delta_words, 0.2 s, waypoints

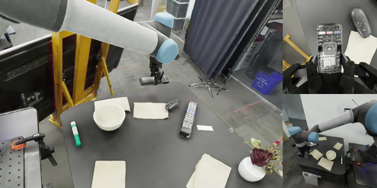R 104 504 695, -1 100 0, 25 0 -97, 49. Camera 613, 5 66 75, 100 -8 0

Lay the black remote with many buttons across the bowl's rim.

R left 1 up 8 near 4 tipaway 0 close 40
